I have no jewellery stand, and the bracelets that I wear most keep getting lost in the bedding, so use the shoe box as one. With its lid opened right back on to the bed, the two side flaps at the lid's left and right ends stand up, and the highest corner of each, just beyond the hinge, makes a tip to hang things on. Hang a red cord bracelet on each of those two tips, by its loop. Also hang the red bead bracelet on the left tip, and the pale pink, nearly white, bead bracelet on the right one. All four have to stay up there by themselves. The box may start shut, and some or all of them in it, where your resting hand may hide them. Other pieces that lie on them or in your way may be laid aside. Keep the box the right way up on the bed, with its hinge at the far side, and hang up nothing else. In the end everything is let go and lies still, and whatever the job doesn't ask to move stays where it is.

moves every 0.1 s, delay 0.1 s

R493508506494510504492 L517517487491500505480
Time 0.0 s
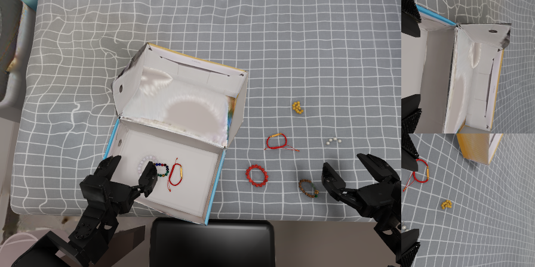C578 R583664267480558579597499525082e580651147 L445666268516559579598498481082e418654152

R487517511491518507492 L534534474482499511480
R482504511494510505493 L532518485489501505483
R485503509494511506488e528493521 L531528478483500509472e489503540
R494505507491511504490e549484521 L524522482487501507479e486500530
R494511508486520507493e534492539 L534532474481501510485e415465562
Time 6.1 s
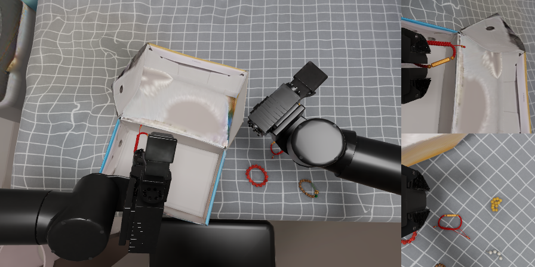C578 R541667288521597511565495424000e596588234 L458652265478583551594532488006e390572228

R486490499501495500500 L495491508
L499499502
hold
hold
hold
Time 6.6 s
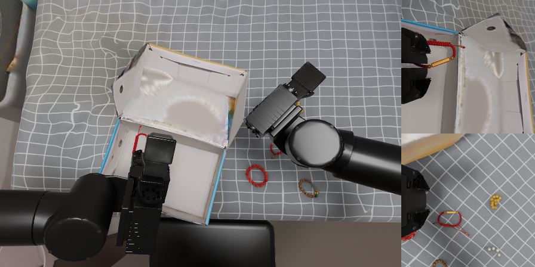C578 R539665287522597512567494426000e596589234 L457650265478583551594533488006e389571227

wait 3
R511526494501501500514 L489483513503500501494
R521551489502502501509 L479466526505499502494
R527566480501502501512 L472461538508498502494
R525565481501502502507 L470465541508498502494e489479480
R521557486501501501509 L466478544508498502494e491484483
R517550491500501501506 L462486548508498502494
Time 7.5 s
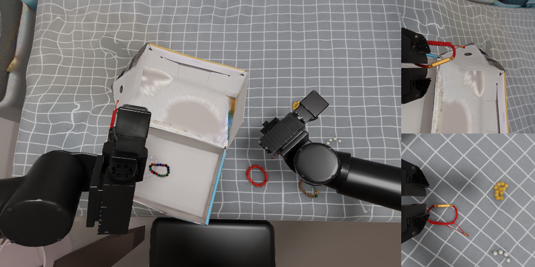C578 R549690283520597516565499424013e601598228 L446637281474576559592538492006e384566220

R511539498 L459499548507497502494
R509531501 L459505548507497502494
R504516502 L464514542506498503494
R501506500 L468519537505498503494
L483515519
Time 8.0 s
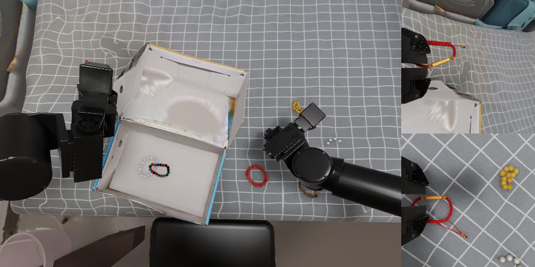C578 R554705282519597516564500423017e602604226 L427637305469566568591542500006e381567217

L494507504
hold
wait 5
R500504501 L505509501499501499494
R499508501 L509518501
R500510501500501499500 L513519499
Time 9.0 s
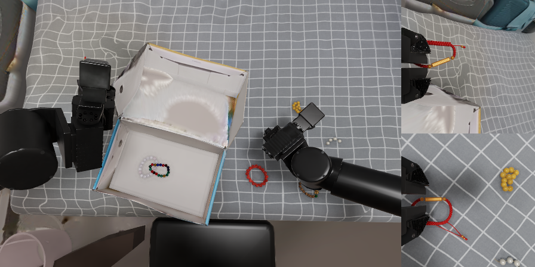C578 R553706283519597516564500423017e601605226 L425642309469566569591542501006e382569218

R501509501 L516515497
R502509502 L517511497
R502508502 L517511497
R502507500 L512514500
R501505500 L507517502
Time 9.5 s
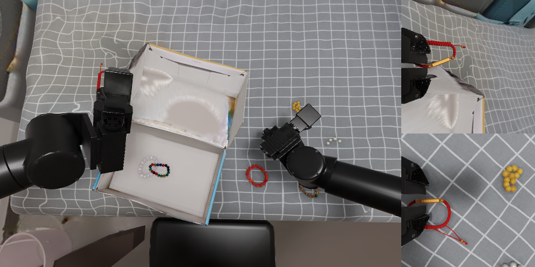C578 R553710283520597516564500423017e599607227 L433649308469566568591542501006e386572224

R502504500 L502519504
R502506499 L502520504
R502507498500500500483 L501518504
R503507497499500500483 L501515503
R504508495499501500489 L500508502
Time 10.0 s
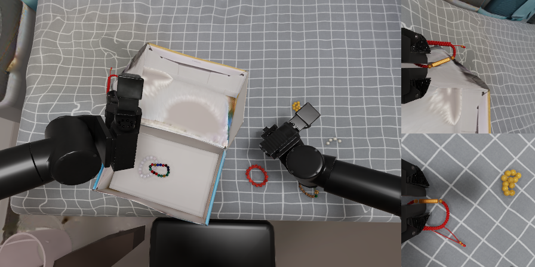C578 R553710285519596518564502423009e599607227 L434657310469566568591542500006e389575227

R506508493498501499495 L500503501
R505508493498501499495
R505508493498501499495
R504499491
R502491490
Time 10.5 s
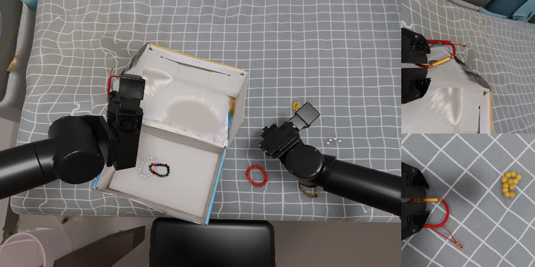C578 R553710285519597518564502423006e599607227 L434659310469566568591542500006e389576228

R499483491
R495478497
R497486499
R499494500 Le501495500
R501498500 Le501495500
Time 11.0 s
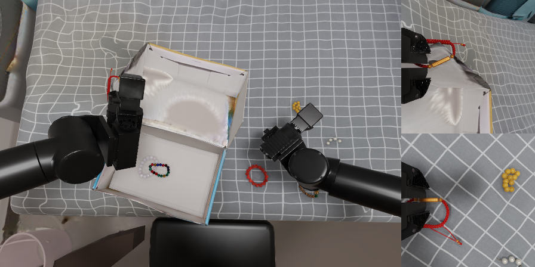C578 R552704282520597516564500423006e601605227 L434659310469566568591542500006e389576228

hold
hold
hold
hold
hold
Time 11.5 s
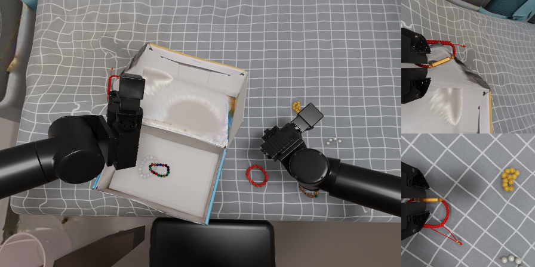C578 R552704282520597516563500423006e601605226 L434659310469566568591542501006e390575228

hold
hold
hold
hold
R498489499 L502501500500500499514
R496478498 L503501500500500499513
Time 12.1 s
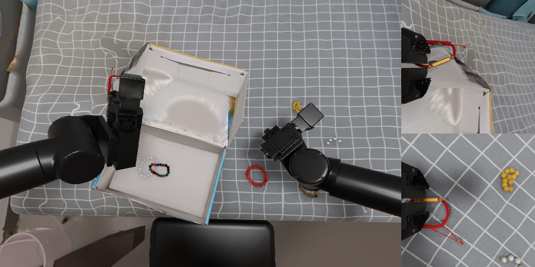C578 R552703282520597516563499423006e601604227 L434659310469566568591542501007e390575228

R489465499503497498495 L503502500500500500510
R483459499506495496495 L503502499
R473452500509493495495 L505497494
R467449500510492494495 L507491489
R464448501510492494495e475469523 L511482482499501500500
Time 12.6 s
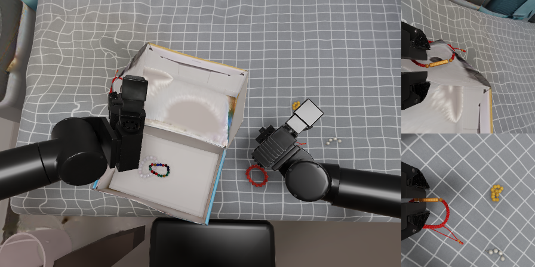C578 R545683282526593527568502427006e599597230 L437659308469566568591542500017e390574228

R466448501510492493495e468458525 L511475478
R468446502511491492495 L513493469494511499500
R468446503511491492495 L515515460488520499500
R472454503510493492495e456444512 L511531455486522500500
R475459505510494493495e459452505 L512536455486523500500
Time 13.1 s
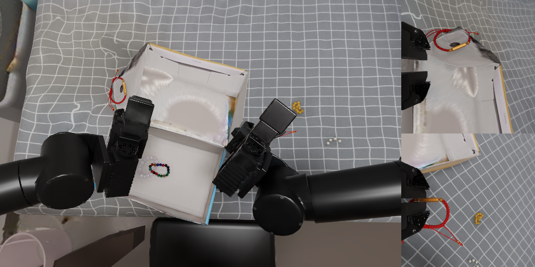C578 R527656283532583546578505437006e583576240 L444658292483575564589539477017e385572223

R487479504505496496495 L511540453485523500500
R496493503 L512539454485523500500
Re493487498 L511540454485523500505
Re490484498 L511541453485523500505e498516500
R500498501 L511541453484523500500e500519504
